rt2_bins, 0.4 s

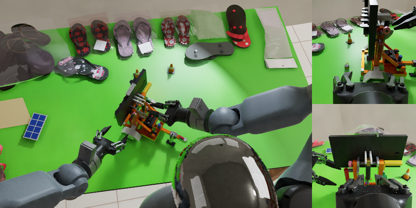R 444 34 183, 54 69 -48, 78 -62 0, 25. L 408 162 108, 66 -51 -56, -61 -79 1, 73. Camera -38 104 1206, 43 -8 -90, -18 -98 0

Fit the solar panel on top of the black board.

0 129 127 128 128 128 127 192 129 174 130 135 139 134 68
